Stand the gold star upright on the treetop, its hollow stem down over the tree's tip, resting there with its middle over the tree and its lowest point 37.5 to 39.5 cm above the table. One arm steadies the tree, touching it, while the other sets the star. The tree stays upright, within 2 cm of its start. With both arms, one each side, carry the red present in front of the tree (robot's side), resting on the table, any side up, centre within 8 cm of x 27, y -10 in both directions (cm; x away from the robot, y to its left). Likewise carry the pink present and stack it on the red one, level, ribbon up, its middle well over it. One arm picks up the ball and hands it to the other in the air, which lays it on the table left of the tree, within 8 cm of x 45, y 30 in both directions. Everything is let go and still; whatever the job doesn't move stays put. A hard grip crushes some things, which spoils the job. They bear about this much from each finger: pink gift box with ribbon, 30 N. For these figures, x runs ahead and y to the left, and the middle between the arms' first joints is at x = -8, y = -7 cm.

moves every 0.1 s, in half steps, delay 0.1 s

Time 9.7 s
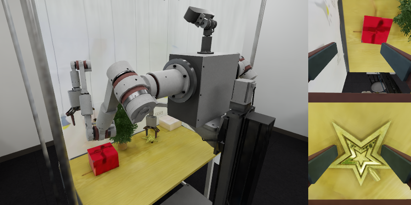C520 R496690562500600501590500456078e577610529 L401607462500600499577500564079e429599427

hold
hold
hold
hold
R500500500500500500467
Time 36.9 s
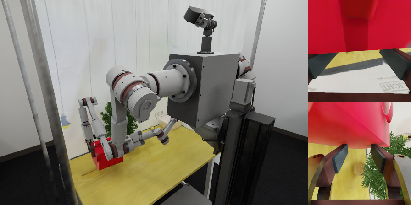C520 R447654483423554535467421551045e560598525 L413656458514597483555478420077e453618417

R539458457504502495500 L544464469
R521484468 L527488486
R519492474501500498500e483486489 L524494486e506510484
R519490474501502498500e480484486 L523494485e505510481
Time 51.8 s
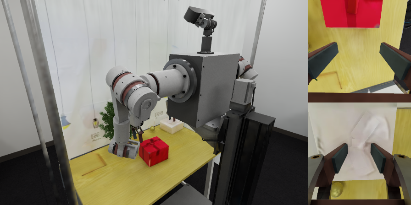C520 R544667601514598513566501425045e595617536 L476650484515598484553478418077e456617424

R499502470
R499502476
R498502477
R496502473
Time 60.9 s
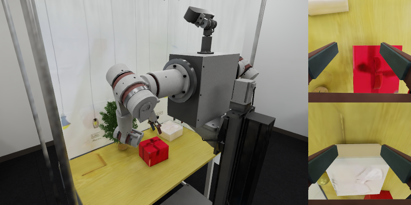C520 R555669592495599490569496428078e601622531 L510657525534594506554486417077e459606441

L538536589509486489500e504474532
L536540600512482489500e505468535
L526540600512480492500e505466535
L512534588511482493500e506468534
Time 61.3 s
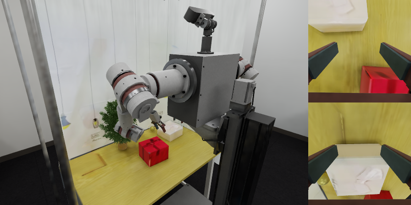C520 R555669592495599490569496428078e601622531 L518665547540590519564488424077e460601447

L504526571509486495500e505474525
L499518541505492497500e504484517
L498506514e502494507
hold
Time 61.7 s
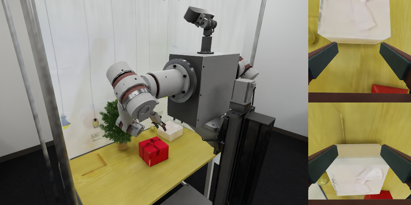C520 R555669592495599490569496428078e601622531 L518669557541587526569489428077e461597451

hold
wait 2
R500510503 L500512503
R502522507 L502524504
R503526505 L503526505
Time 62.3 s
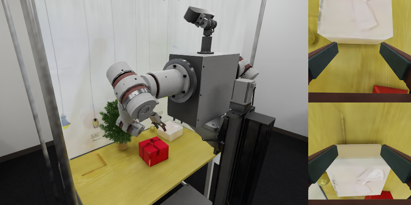C520 R555671593495599491569497428078e601622531 L518671558541587526569489428077e462597451

R502520504 L502522504e523506501
R500520500 L502522501e524508499
R497524497 L507524501
R498526496 L506526502
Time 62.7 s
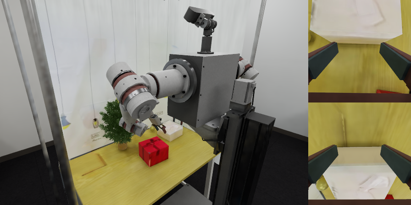C520 R555675594494599491569497428078e602622530 L519676558541587526569489428077e466597452

R498524496 L503526503
R494522492 L506524505
R491522489 L511524509
R494514492 L509514508
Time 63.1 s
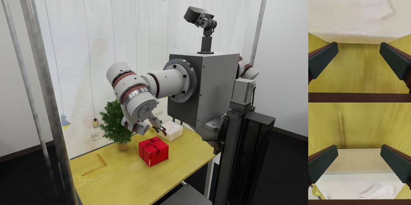C520 R553680593494599491569497428078e602623529 L520682559541587526569489428077e468596454

R493504489 L509504508
R486500486 L513500513
R487500487 L509500511
R489500491 L506498508
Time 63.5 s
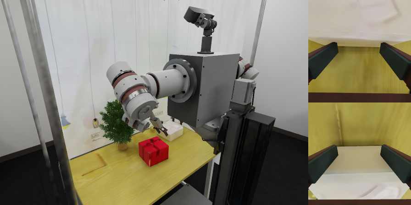C520 R553681591496600491569497428078e602623527 L522683561541588525569489428078e468592457

R492498494 L502496507
R495494493 L499492502
R494482492 L500480497
R492472491e505498507 L498470496e498522483
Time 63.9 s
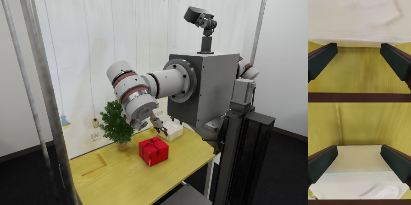C520 R552679590496600491569497427078e601623527 L522682560540588525569489428078e466590458

R492462488e502498507 L497460495e501530477
R495454488 L502450494
R494472492 L503470497
R495494496 L502492501
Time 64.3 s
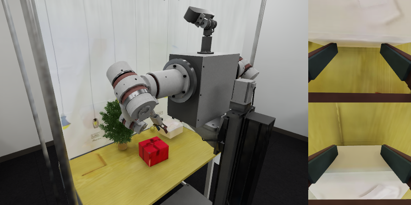C520 R551672589496600491568497427078e601623528 L521675559540588525568489428078e464594455

R494500498
R495500496 L503496503
R497500497 L503496503
R497500497 L503498503
R497500497 L503498503
R495500496 L503496503
R495500496 L503496503
R487488481 L499484489500498500500
R479476466499502502500 L494472476
R472466453 L487462463497500503500
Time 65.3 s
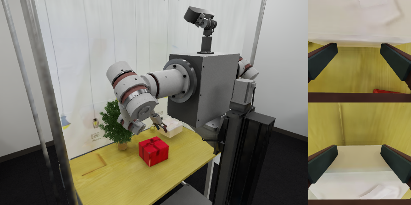C520 R550669586496600492569497427078e599622527 L519672556539589525569489428078e462596452

R470458446 L480454455496500505500e488532467
R466450438e484500482 L477446447496500505500e491536464
R464444431e486498483 L479444438492498504500
R463444432 L473440439492498506500
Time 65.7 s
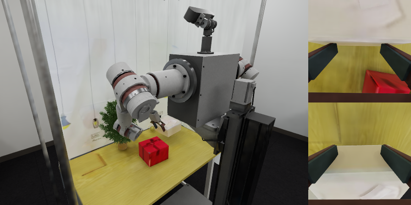C520 R544659573496600491568496427078e594622522 L513661543535592519569489428078e457600446

R463444432 L473438441494500508500
R461444431 L473440439492500509500e492508488
R461442431e475490489 L473440439489500509500e499508492
R470462449e493496505 L488458459493498505500
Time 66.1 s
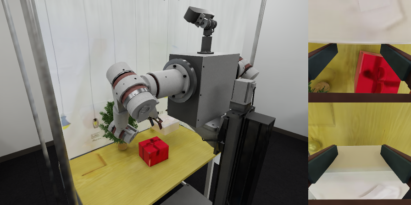C520 R537647558496599490568495427078e589621517 L506649528527596511569489428078e452601443

R482484472 L494478479
R485488474 L495486481499498502500
R483488473 L494486482496500502500
R483488473e507500511 L494486482e511508496
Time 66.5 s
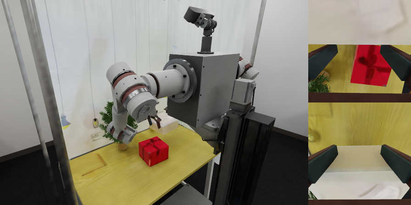C520 R535644553496600491569496428078e587620518 L503645523524597509569489428078e451602442

R483488473e512500517 L494486482499498502500e514514493
R488490480 L500488484
R485496477 L498494483499498502500
R483500473 L494498479497498503500
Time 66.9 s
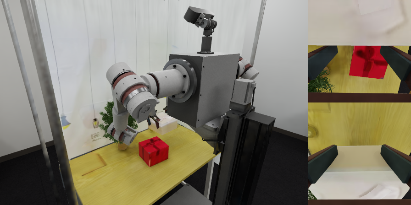C520 R532642549496600491569496428078e588620519 L501643519522597507569490429078e452603441

R483502470e512502507 L494500479497500500500
R483502470e516502516 L494500479497500500500
R485502474 L494500479497498503500e510514488
R483502473 L495500478e513516487
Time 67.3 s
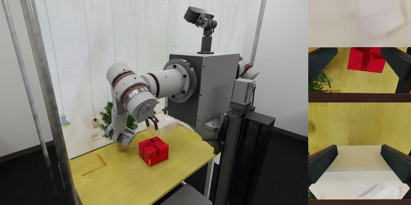C520 R529642544496600491569497428078e589621519 L498644513519598504569490429078e451604439

R485502474 L500500482498500499500
R485502474e509502511 L497502482497500500500
R483504470e513502516 L494502479499498502500
R485506474 L494502479499498502500
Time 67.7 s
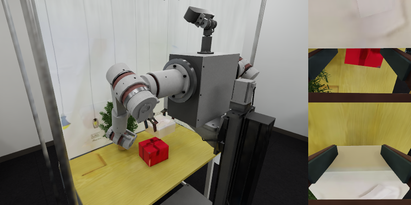C520 R528643538496600491569496428078e590621518 L496644508517598502569489429078e451607436

R483504473 L495504478499500502500e512514486
R483504470 L495504478499500502500e514518486
R483504470e508500509 L497504479497500500500
R485504474e510500519 L497504482
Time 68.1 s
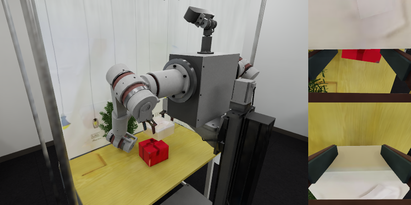C520 R525645533496600491569496428078e590621517 L493646503515599500569489428078e452609433

R487504478 L497502482499498502500
R483504473 L494504479
R483504470 L495504481499500502500e511516483
R483504470e504498511 L494504479e516518484
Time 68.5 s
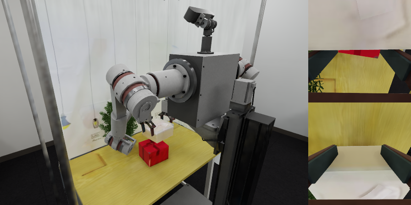C520 R523646528496600491569496428078e591621518 L491647498513599498570490429078e451611430

R483504470e506498518 L497504479500500500500
R485504474 L495504478
R485504474 L497504482497500500500
R483504473 L497504482e513512487
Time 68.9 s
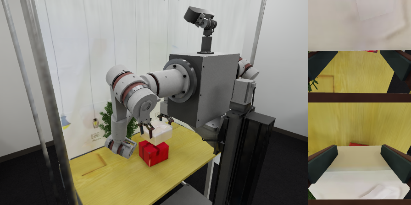C520 R521647523497600491569496428078e591621519 L489648493512599497570489429078e452614427

R482504472e501498511 L495504481e515516482
R483506470e503496518 L497506479500500500500
R485506474 L495506478
R485506472 L494506479500500500500
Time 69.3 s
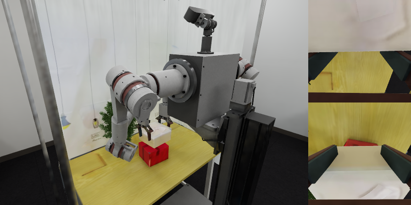C520 R518649519497600492570496428078e591621520 L486649487510599496570490429078e453616423

R485512474 L496514483e513514482
R487518478e508500515 L499520486500500500500e519516480
R490518481e509498520 L503518490
R494516492 L503516497
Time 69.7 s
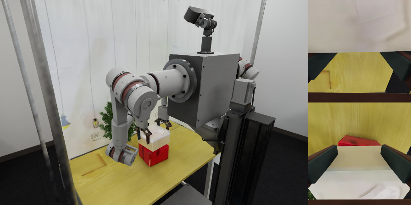C520 R516652515496600492570496428078e591621520 L485652484509599495570490429078e454619419

R492514494 L504516501
R500508500 L499508494e518510491
R508500506e516500524 L493500489e517510488
R511494512e514496530 L492494488
